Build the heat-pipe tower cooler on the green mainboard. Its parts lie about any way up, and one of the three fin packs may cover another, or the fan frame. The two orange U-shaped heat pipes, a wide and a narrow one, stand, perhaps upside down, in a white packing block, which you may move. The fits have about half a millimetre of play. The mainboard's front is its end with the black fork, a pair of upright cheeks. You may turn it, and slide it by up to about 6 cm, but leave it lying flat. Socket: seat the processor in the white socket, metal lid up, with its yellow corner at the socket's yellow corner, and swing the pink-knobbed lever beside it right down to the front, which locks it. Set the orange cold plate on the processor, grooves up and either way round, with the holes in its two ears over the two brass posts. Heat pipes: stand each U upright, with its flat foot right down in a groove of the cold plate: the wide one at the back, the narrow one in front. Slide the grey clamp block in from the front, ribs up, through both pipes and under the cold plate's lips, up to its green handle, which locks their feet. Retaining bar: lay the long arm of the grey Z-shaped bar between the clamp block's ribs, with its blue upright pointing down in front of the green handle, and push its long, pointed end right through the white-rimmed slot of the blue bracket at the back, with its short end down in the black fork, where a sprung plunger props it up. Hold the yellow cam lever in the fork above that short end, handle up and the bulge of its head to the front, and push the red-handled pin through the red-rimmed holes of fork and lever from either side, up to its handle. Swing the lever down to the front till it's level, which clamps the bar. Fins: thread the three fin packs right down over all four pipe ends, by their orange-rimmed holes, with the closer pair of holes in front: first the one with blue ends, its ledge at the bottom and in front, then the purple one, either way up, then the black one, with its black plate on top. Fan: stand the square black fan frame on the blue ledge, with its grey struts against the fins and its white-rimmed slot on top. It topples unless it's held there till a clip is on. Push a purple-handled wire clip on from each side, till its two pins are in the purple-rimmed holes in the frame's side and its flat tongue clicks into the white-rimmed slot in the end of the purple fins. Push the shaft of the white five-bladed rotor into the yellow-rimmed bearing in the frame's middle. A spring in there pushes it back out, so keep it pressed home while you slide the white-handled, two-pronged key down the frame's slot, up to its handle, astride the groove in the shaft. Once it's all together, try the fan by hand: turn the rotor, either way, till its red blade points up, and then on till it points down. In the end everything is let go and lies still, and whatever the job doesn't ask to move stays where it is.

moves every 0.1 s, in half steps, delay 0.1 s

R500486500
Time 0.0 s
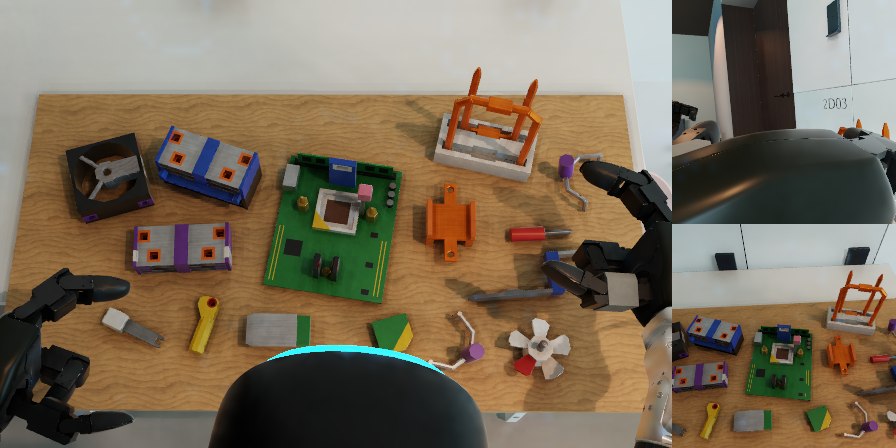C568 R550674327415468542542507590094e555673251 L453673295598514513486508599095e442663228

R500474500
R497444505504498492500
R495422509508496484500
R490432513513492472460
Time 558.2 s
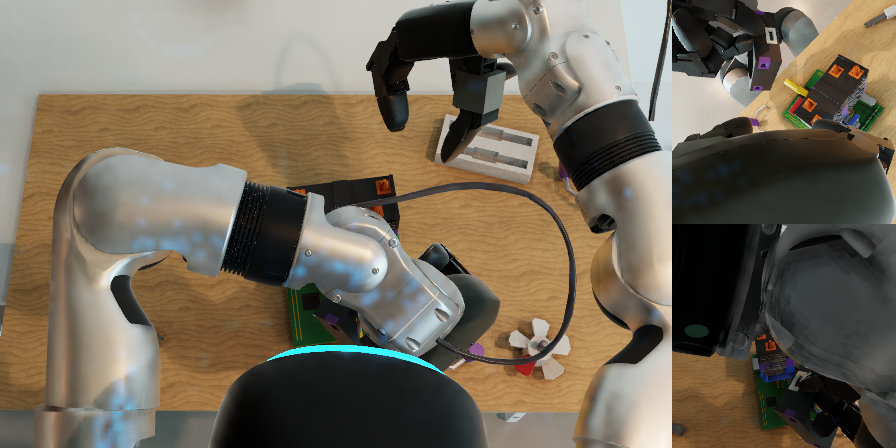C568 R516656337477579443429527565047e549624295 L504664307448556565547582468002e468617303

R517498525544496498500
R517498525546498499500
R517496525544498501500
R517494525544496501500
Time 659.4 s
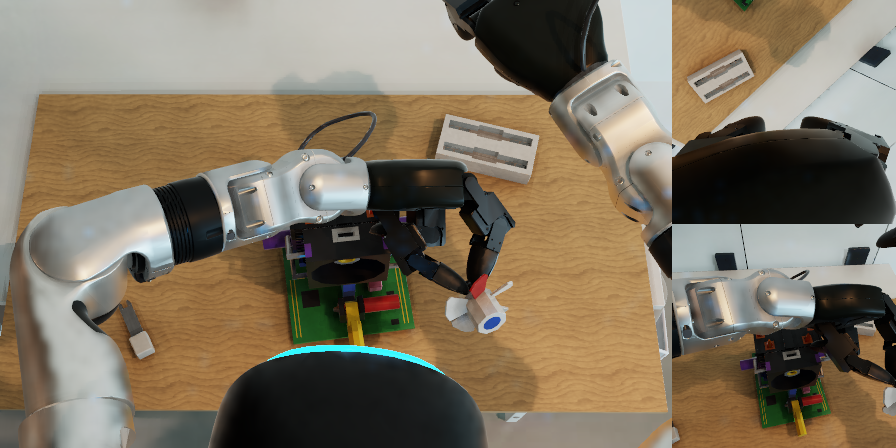C568 R529651355477589540426457552028e567633284 L525666308544543421587502549004e454637302

L500494503
L500494503
L500494503
L500496500
hold
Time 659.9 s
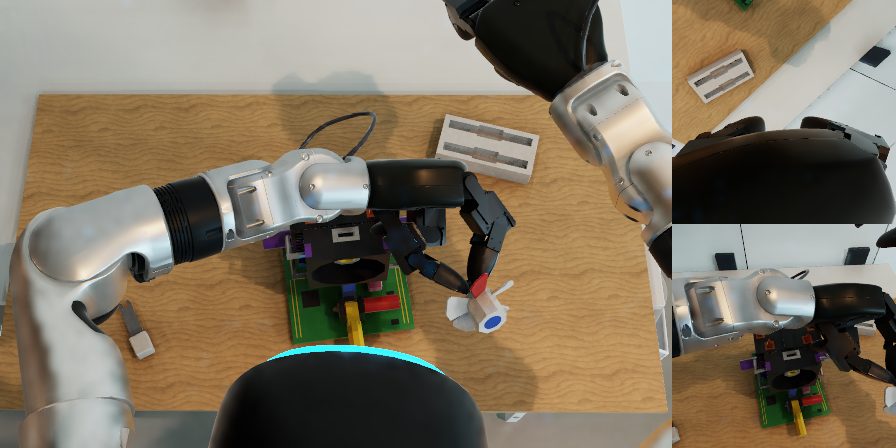C568 R529651355477589540426457552028e567632284 L525665308544543421587502550004e454637302

hold
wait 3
R500484490500490487528
R498468478498478476528
R496460470497470467523
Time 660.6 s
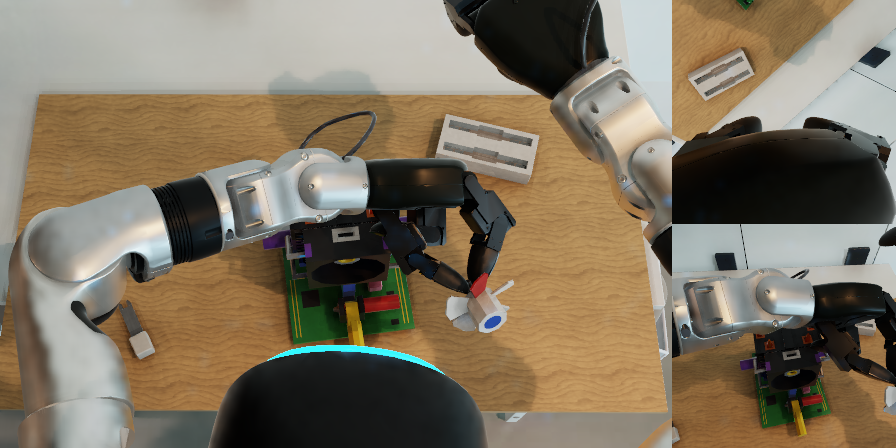C568 R528649355479589540423460549037e567631284 L525665308544543421587501550004e454637302

R498464466494468467515
R502472460494470467511
R501476453494470467508
R499486442494470464506
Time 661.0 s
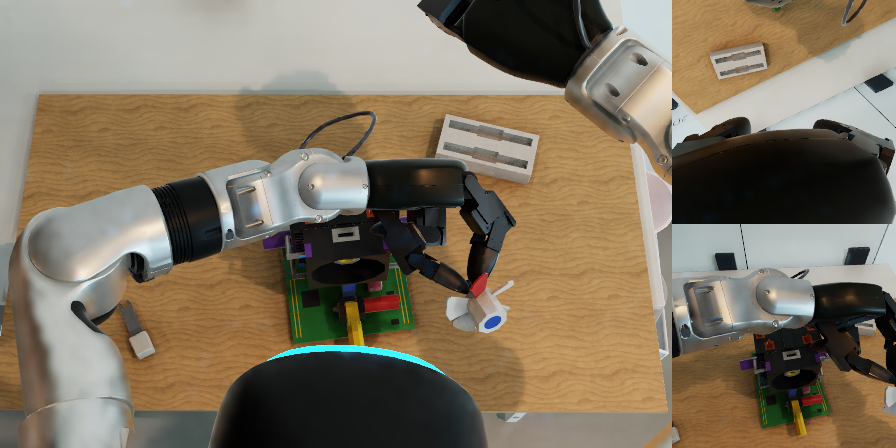C568 R527640347492593536407480531050e568623283 L525665308544543421587501550004e454637302

R498490433494470464506
R493498424494468467505
R489504416494468467505
R491506441494478479505
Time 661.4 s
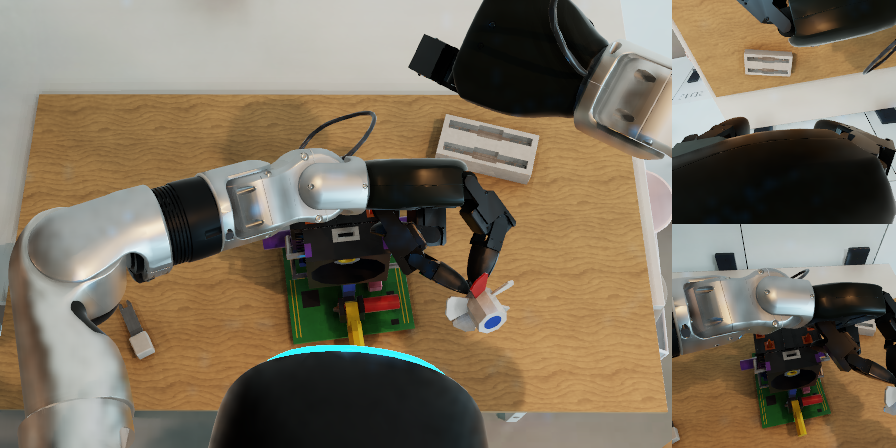C568 R527638337505593535401499515051e570619279 L525665308544543421587501550004e454637302

R490504439495478481505
R489502432495478478505
R492502442495482481505
R490504439494480479505
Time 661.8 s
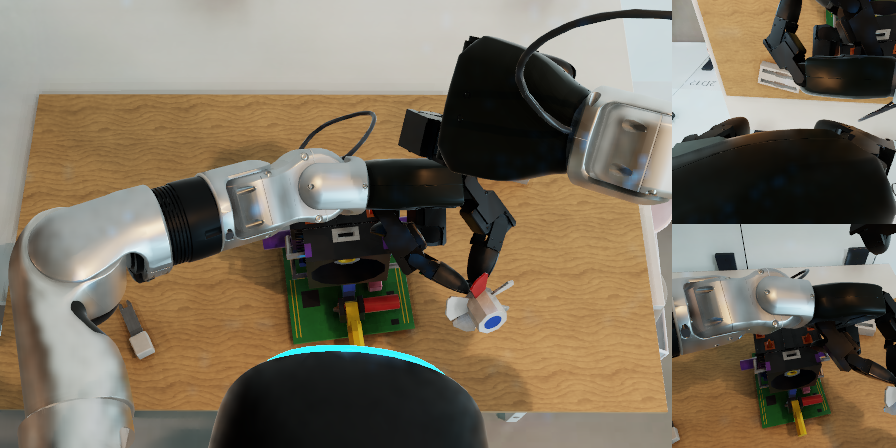C568 R525638324515592536401516500052e572616275 L525665308544543421587501550004e454637302

R491506431493476478500
R493504444493480482500
R493508439492480481500
R494508431493478475500
